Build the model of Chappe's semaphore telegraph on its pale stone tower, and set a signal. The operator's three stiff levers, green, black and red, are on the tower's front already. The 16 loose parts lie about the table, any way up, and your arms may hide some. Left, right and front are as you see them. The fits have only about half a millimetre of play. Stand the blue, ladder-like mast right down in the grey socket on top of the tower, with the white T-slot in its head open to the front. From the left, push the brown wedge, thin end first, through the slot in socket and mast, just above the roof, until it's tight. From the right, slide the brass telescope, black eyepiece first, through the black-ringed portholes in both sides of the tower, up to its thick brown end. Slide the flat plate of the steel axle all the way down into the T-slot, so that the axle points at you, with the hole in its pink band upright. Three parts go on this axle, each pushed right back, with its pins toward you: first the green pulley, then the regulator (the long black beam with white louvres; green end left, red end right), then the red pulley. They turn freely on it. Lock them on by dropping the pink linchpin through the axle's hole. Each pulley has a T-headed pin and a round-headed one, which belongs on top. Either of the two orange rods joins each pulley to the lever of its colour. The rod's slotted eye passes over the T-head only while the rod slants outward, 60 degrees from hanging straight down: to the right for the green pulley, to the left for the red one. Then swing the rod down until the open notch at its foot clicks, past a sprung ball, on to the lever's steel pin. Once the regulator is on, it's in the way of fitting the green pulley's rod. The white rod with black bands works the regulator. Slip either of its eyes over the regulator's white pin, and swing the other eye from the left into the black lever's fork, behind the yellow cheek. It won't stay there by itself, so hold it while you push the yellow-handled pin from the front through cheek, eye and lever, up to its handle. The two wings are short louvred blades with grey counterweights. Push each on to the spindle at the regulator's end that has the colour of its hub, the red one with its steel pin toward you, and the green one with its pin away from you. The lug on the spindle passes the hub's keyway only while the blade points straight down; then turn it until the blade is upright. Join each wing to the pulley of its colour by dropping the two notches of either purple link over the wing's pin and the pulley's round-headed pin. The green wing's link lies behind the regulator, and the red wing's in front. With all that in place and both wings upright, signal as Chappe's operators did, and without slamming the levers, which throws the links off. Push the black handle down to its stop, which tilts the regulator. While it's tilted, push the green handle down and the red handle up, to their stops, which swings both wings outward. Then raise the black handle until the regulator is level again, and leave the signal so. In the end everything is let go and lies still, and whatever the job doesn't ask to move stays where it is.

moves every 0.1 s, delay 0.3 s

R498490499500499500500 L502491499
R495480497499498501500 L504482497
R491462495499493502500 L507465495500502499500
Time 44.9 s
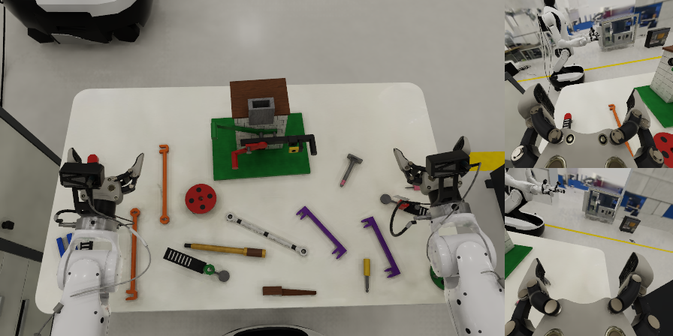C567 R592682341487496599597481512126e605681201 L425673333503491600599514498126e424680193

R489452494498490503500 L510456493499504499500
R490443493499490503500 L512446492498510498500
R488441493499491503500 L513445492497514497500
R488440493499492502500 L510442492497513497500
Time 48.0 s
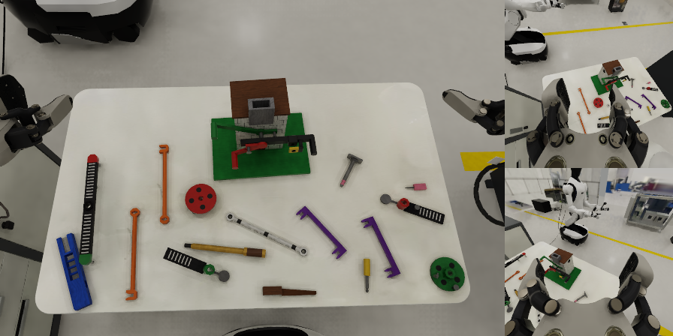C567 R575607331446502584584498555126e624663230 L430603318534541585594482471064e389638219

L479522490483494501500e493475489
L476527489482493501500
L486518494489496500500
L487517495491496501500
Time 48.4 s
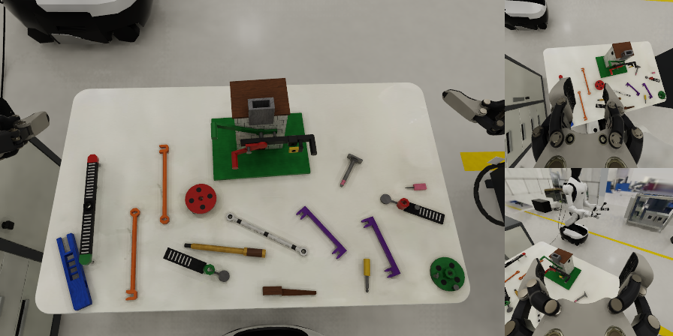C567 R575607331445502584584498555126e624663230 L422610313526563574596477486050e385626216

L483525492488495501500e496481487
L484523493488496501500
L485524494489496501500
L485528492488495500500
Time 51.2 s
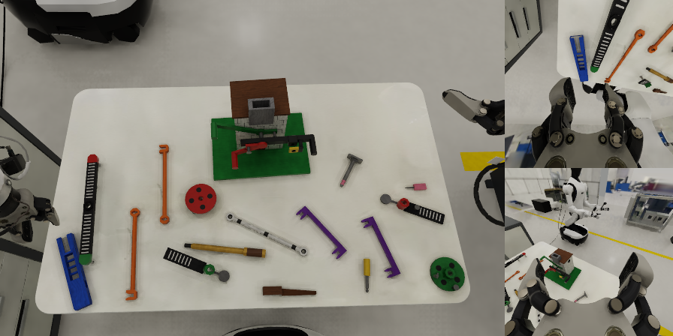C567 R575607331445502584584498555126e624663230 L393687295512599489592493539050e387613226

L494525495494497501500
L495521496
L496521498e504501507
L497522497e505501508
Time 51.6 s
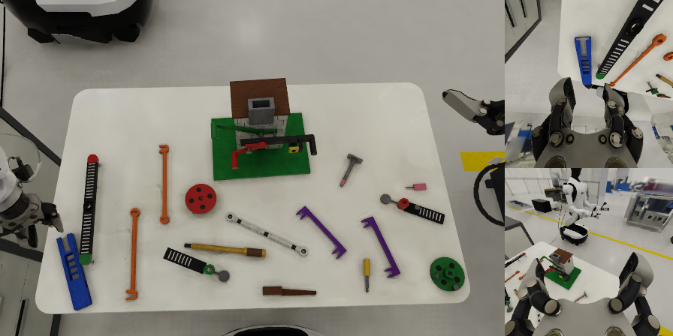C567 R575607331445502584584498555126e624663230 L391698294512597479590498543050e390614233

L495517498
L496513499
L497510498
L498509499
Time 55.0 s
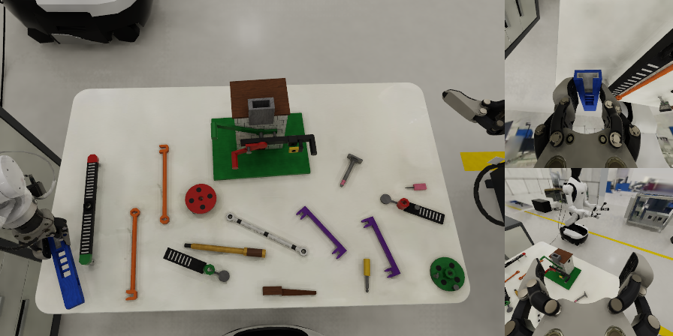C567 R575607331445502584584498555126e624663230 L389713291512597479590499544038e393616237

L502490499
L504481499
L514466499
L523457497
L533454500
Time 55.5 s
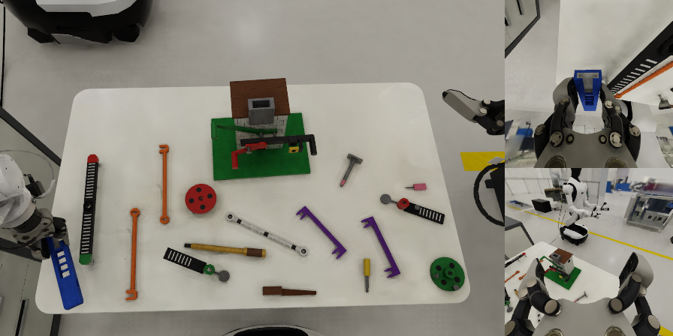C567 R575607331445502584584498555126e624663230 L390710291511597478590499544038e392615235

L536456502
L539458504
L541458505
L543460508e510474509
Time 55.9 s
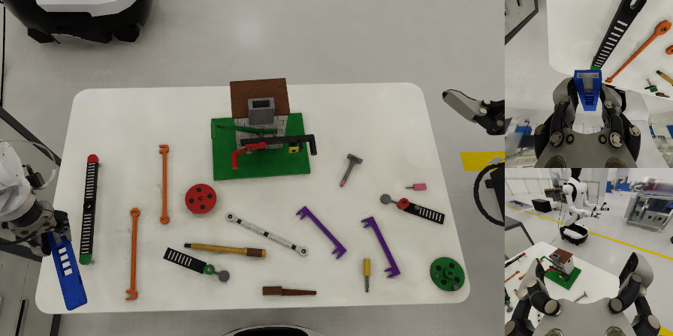C567 R575607331445502584584498555126e624663230 L399695290511597477589500545038e390608231

L543461510e514470513
L540464512507502502490
L541465513512503503490
L544465515516504503490
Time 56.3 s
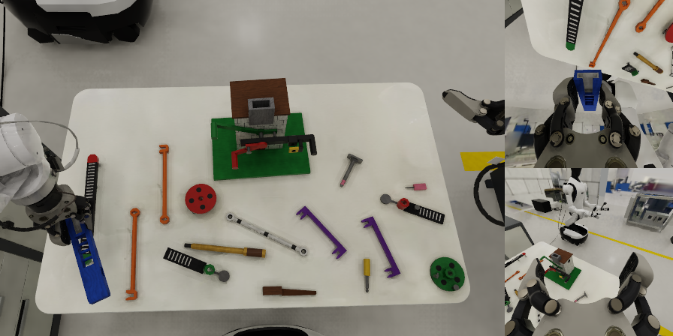C567 R575607331445502584584498555126e624663230 L416678293512597478590499544038e392601232

L545465518518505504490
L545467519519505504490e511478503
L545468520518505504490e520463503
L536473518515504504490
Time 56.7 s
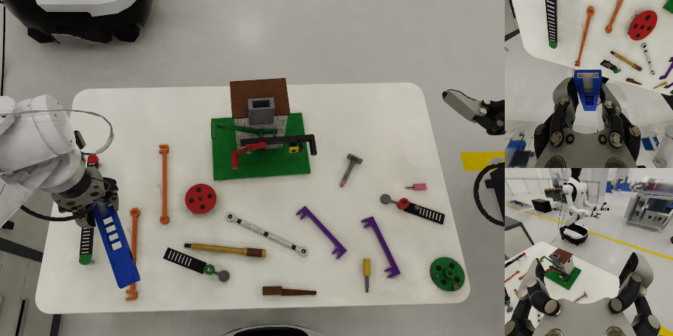C567 R575607331445502584584498555126e624663230 L433665299506600495591496542038e395593234

L527478516513503504490
L525481515512502504490e524468501
L515488509507501503490e519475499
L515488510507501503490
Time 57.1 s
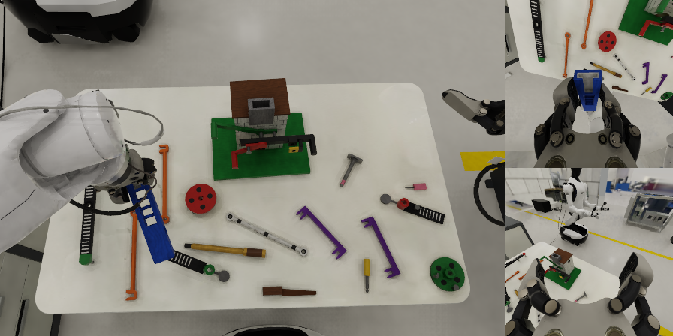C567 R575607331445502584584498555126e624663230 L449653308502598518593492535038e402581235

L520485516510501503490
L528481518512503503490
L517488511507502502490
L517489511507502502490
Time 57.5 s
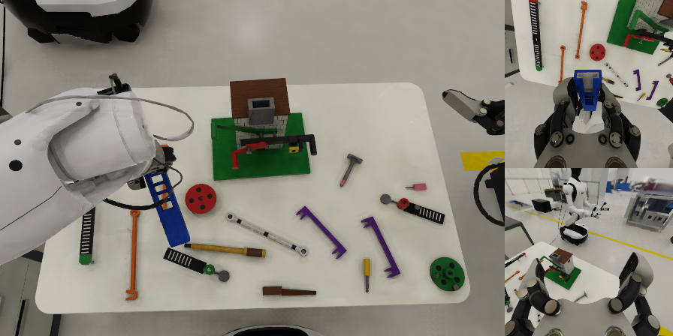C567 R575607331445502584584498555126e624663230 L457648313498595530594492533038e409573236

L522486518510502502490e520487504
L527482521512502503490e525486505
L515488513507501502490
L516489513508502502490
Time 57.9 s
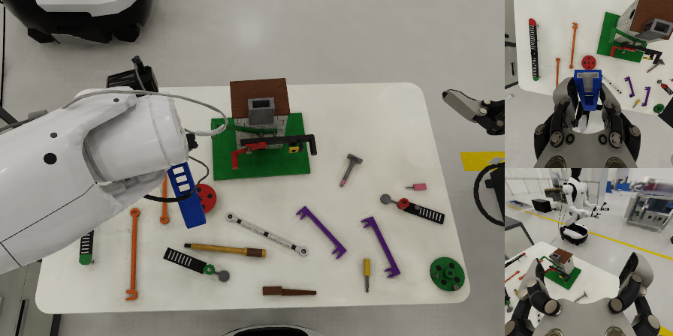C567 R575607331445502584584498555126e624663230 L466642319496591542595491529038e416568239

L522486520511502502490
L528485522512502502490e528490506
L516492513507501501490e523487499
L513491515508501502490
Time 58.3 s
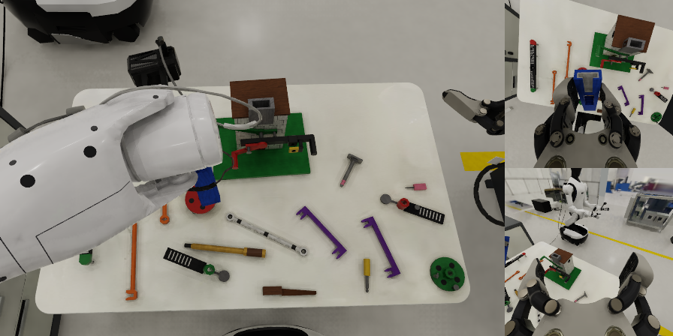C567 R575607331445502584584498555126e624663230 L474637326493584554596491525038e423565241

L517488522512501503490
L524489521512502503490
L524491521512503503490e529495505
L525491525513503503490e533495504
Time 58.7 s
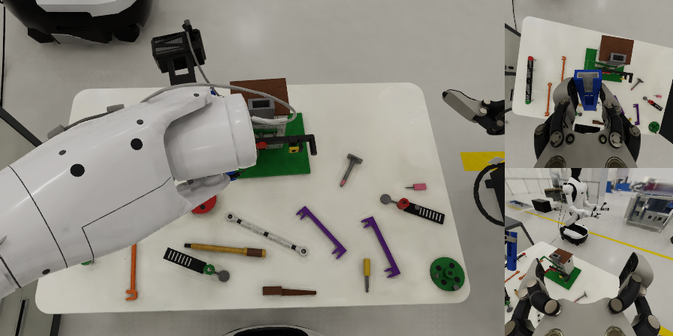C567 R575607331445502584584498555126e624663230 L482633333492575566597491522038e432562243

L516491521511501504490
L517493522513502503490
L521496524515503504490
L517500516510502502490e528500502
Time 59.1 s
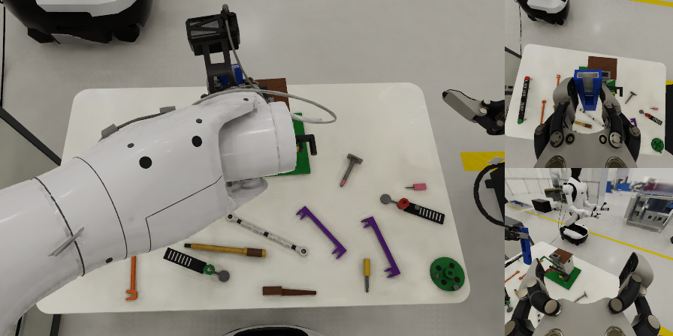C567 R575607331445502584584498555126e624663230 L491629342492562578598492516038e442561246

L514502514510502502490e529499500
L508496518514501504490
L509501514511501503490
L508506511510502502490
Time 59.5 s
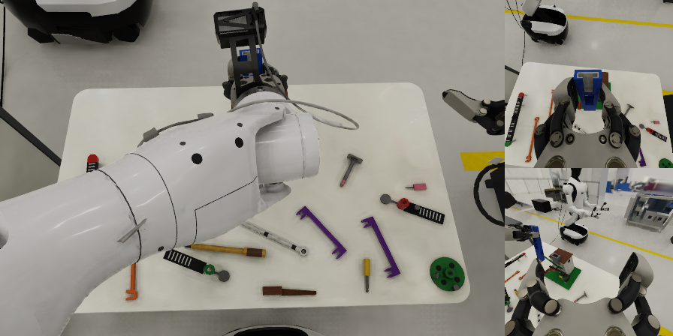C567 R575607331445502584584498555126e624663230 L499628349493547588599494512038e451564250

L507506510510502502490e521506503
L505508508508501503490e522505502
L502504506505500503490
L500505505
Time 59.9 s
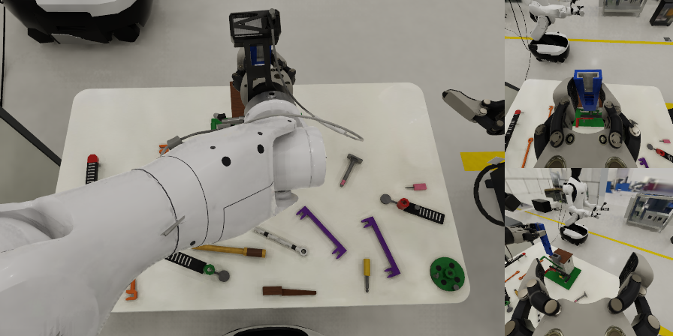C567 R575607331445502584584498555126e624663230 L502628355493531595600496508038e457567253

L501507503
L501507503
L502507503
L501505502
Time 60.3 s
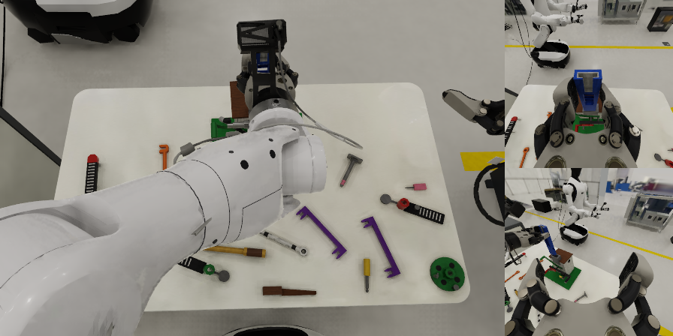C567 R575607331445502584584498555126e624663230 L504630357493526596600499508038e463569254

L500502501
Le504498498
Le504498498
L499498501
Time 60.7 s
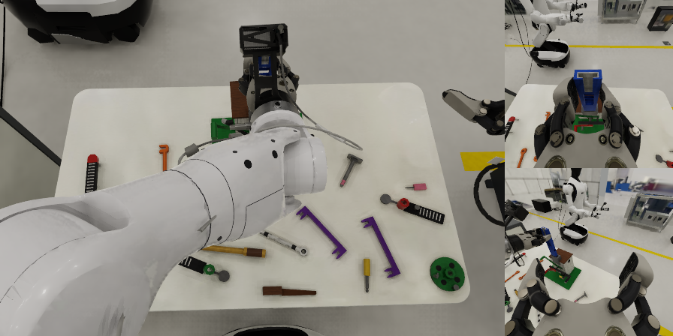C567 R575607331445502584584498555126e624663230 L504633357493526596600499508038e464570255

L499498501
hold
hold
hold
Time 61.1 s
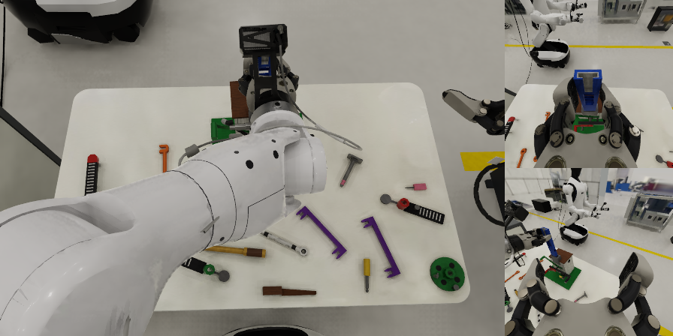C567 R575607331445502584584498555126e624663230 L504633357493526596600498508038e464570255

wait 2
L500504500501500499490
L500507501
L499510500
L500509500
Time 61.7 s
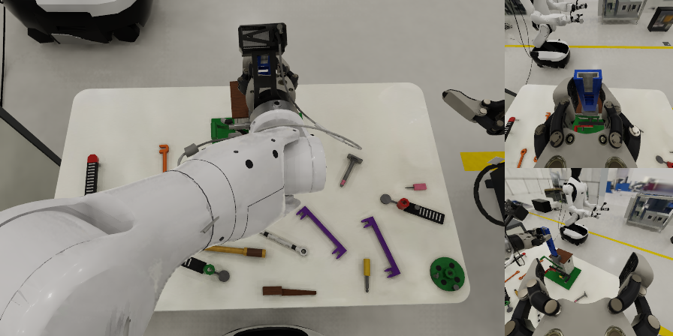C567 R575607331445502584584498555126e624663230 L504632358493525597600498508038e464570255

L500508500
L500509499
L500508500
L500509499
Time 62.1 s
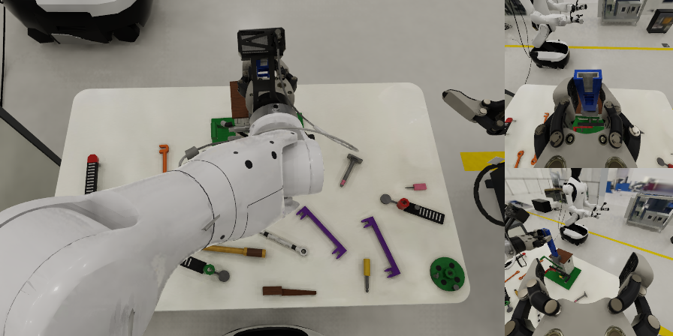C567 R575607331445502584584498555126e624663230 L504635358493524597600498508038e464571256

L500506500
L500504499
L500502499
L500502499
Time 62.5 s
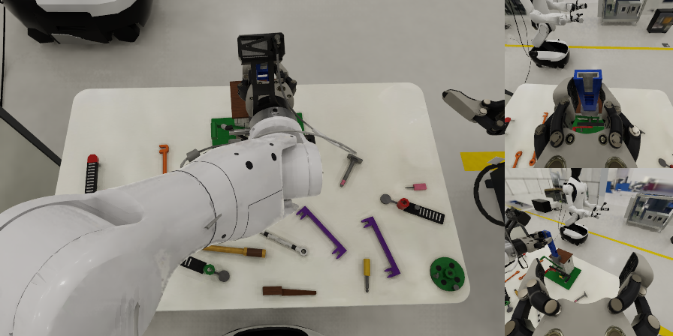C567 R575607331445502584584498555126e624663230 L504637358493524597600498508038e465573257

L500502499
L500502499
L500502499
L500502500
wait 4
L500504500
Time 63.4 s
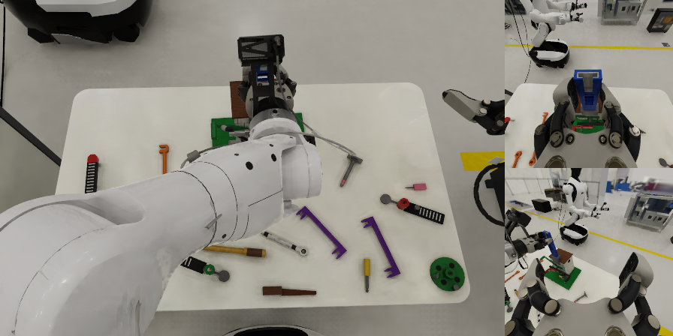C567 R575607331445502584584498555126e624663230 L504638358493524597600498508038e465573257

L500508500
L500509500
L500509500
L500511501
L500514501
L500514500
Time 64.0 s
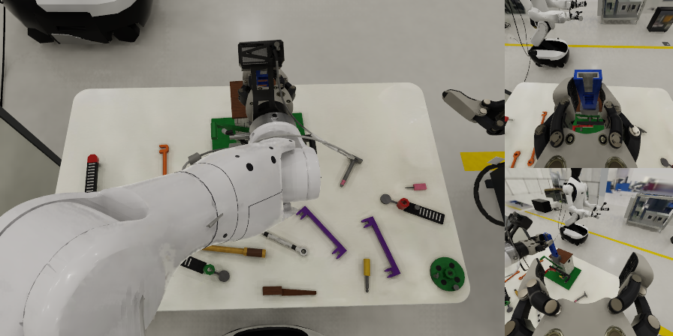C567 R575607331445502584584498555126e624663230 L504641358493525597600498508038e465575258

L499513500e496510507
L499512500e495510507
L499514498
L500512498
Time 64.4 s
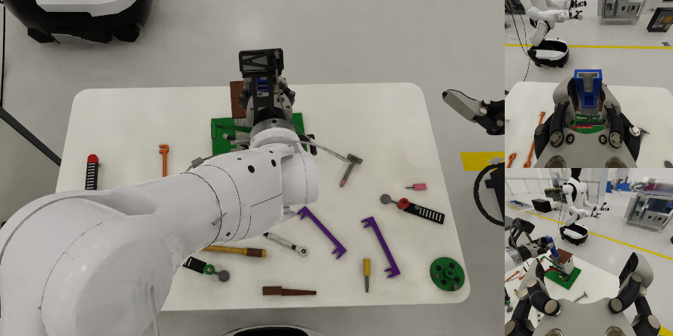C567 R575607331445502584584498555126e624663230 L504645358493523597600497507038e466578260

L500511499
L500511498
L499512497
L499514496497500500490
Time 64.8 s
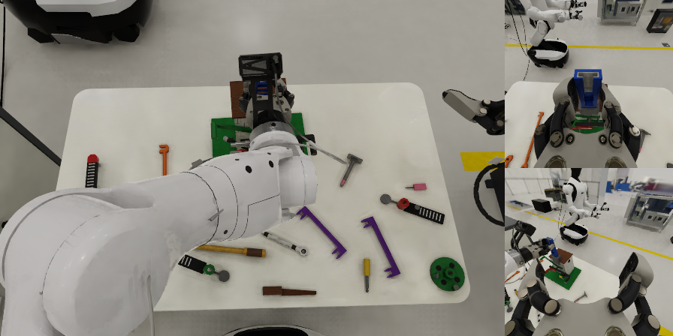C567 R575607331445502584584498555126e624663230 L504647358493523597600497508038e464580261

L499514496497500500490
L499514496496500500490
L499514496496500500490
L499514496496500500490
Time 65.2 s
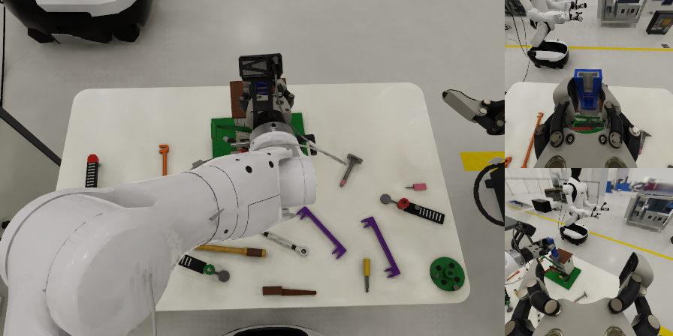C567 R575607331445502584584498555126e624663230 L504647359493522597600497508038e465581262

L499514496496500500490
L499514496496500500490
L499514496496500500490
L499514496496500500490
L499514496496500500490
L499514496496500500490
L499514496496500500490
L499514496496500500490
L499514496496500500490
L500509496499500500490
L500505497503500499490
L500508497
L500508498
L500506499
L500508498498500500490
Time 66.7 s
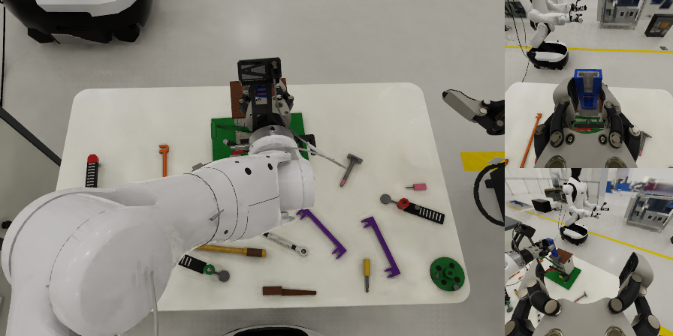C567 R575607331445502584584498555126e624663230 L504649358494520598600496507038e465582262

L500507498
L500505499
L500505499
L500504498
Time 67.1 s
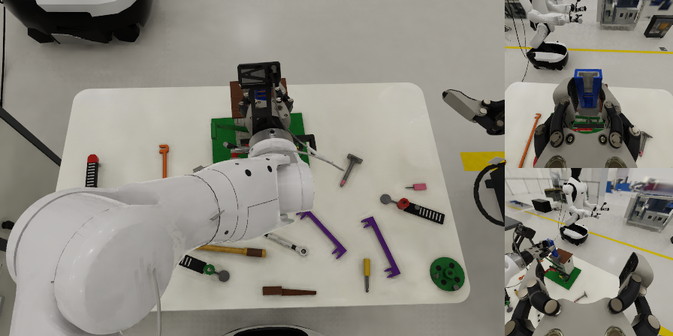C567 R575607331445502584584498555126e624663230 L504650358494519598600496507038e465583263

L500503498
L500503499
L500503499
L500503499
L500503499
L500503499
L500503499
L500503499
L500503499
L500503499
R493501494499499499500 L501501499
R487503488498498498500 L501499500
R482505484495493493500 L501499500500500500518
R481508483492490490500 L501500500501500500518
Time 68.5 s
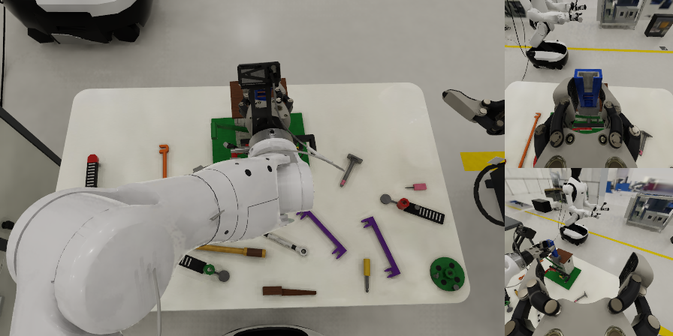C567 R575607330445503584584498555126e625662230 L504650358494520598600496507038e465583263

R480509482492489488460 L501498494501500500516
R477513480491489487460 L500492489501500500505
R477516479492490488460 L501488483
R476517478493490489460 L502486480
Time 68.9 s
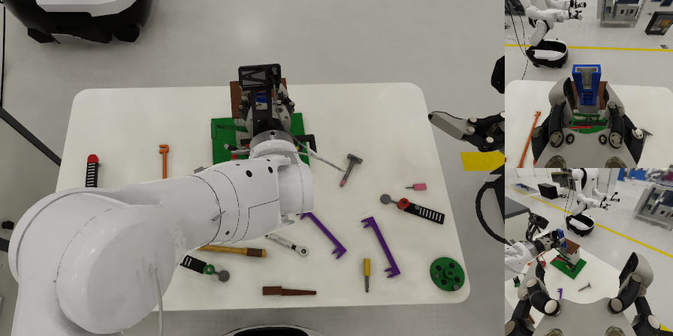C567 R568610323438516577577494564121e628658231 L504652357494521597600496507052e465583263

R480514482494492492460 L503488484e493493497
R481514483495493492467e512481497 L497486482e490490496
R479519481495493491483e514479495 L492484477
R479521480495493490494 L491484475
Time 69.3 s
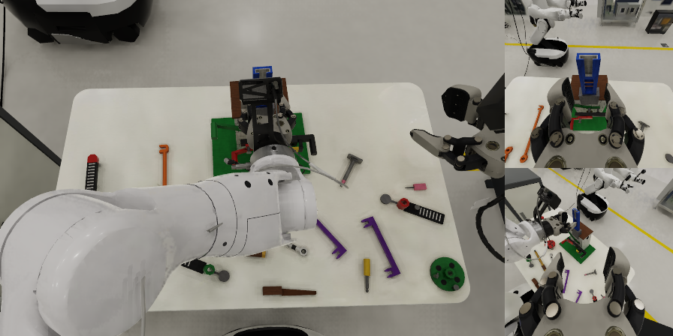C567 R560616315432534564566490575061e632651233 L504651349494522597600496507055e463579261

R479522481495492491500 L486483477499502499500
R479523481495492492500 L481483477495503499500
R478525480495493492500e507484501 L478481478494503499500
R485516486497495495500e509481498 L487484486497502499500
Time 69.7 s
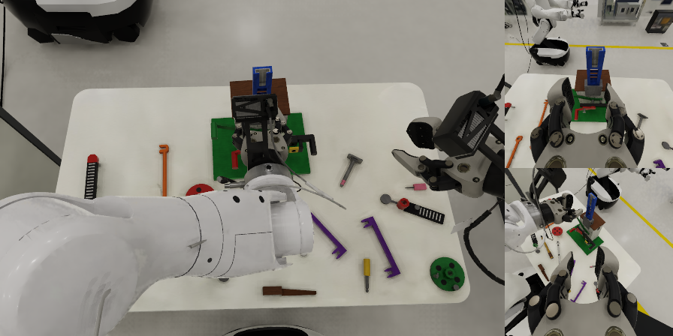C567 R553624307431547555556488582037e636645233 L501648339494523597600496507055e458574259

R487517487497495494500 L484485487496503500486e482478478
R483522485496494493500 L479486483492504500486e473475470
R479526481496493492500 L471482482492504500489
R486517487498495495500e502490504 L482485490496502499500
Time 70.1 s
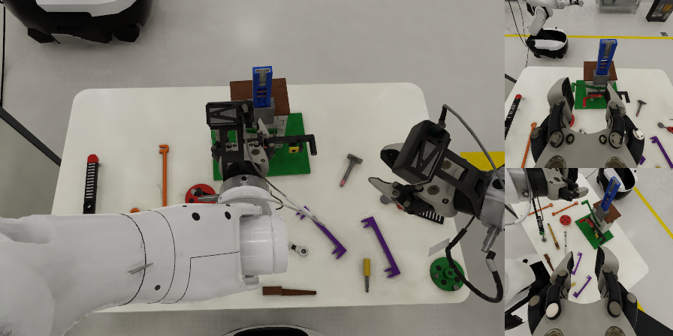C567 R546632301432557546548488587037e637640234 L494645331498533594600496504053e448566251

R487518488497495495500e503488503 L480487490496502499500
R486524486496495493500 L476488486493504500500
R481528482496494493500 L468486485492504500500
R486518487498495496500 L479487492496503500500
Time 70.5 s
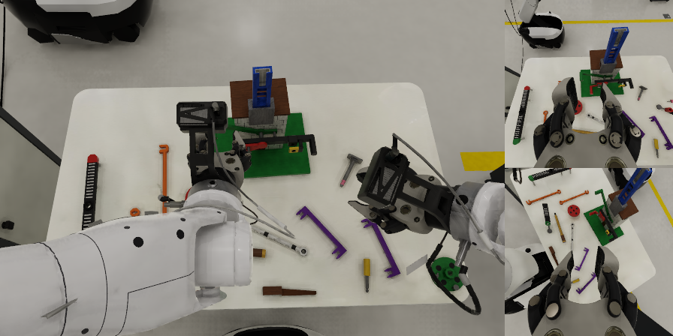C567 R540640295434565538540488591037e636640237 L485642324503545589600496499041e437558240

R487519488498495495500e498494508 L478488493496503500500
R486525487497495493500e496493512 L474491489493505500500
R484529484496494492500 L467489489493505501500
R488519488498495495500 L477490495497503501500
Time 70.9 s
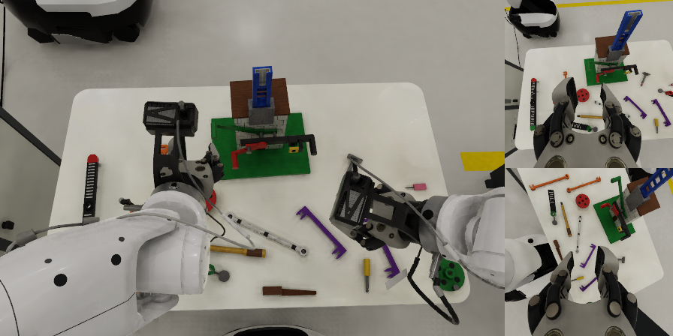C567 R535649289437572530533489594037e634640241 L476640317507556582600495494041e426555228

R488519488498495496500 L478491497501505500500e478507477
R486526487497495494500e492497513 L475495494502509499500e471512473
R483531484496493493500e490496516 L468497492502509499500
R490520491498495495500 L478496496502505500500
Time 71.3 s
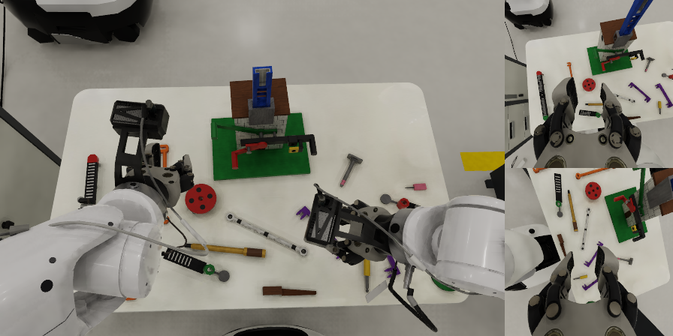C567 R530658285442578524525490596037e631640245 L466639312513564576599496487041e418555215

R490520490498496495500 L480497499506503498500
R488526489497495493500 L479498499511506497500
R485532486496493493500e485498518 L473502497512505496500
R490521491498496495500e493490513 L481500499508502497500
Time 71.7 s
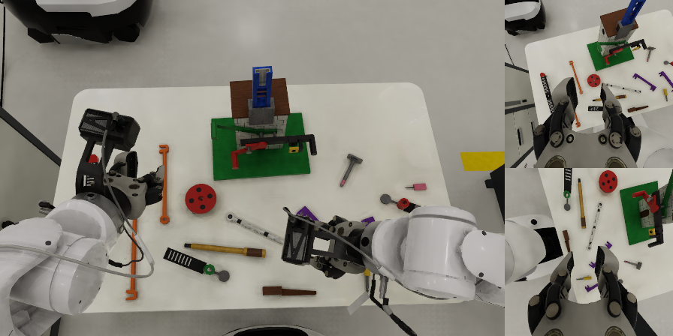C567 R525668280447583517518491598037e627640250 L456640309522563575597495476041e410559206

R492522492498496494500 L483502501508502497500
R488527490497494493500 L482502503512504497500
R487533488496493492500 L477507502511503496500
R491522491498495495500e489492513 L484503502507501497500
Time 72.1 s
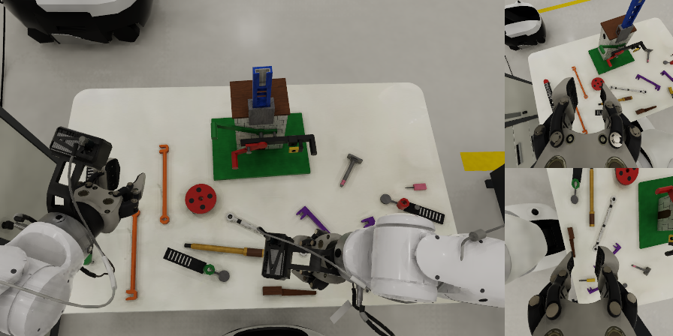C567 R521678275454588510510494599037e622640255 L449642307529552580595495468041e404563200

R493523492497495495500e489489514 L485504505508501496500
R492528493498494493500 L486505507512503496500
R489534489497493492500 L481512507512502495500
R492523492498496494500 L486507505508501497500
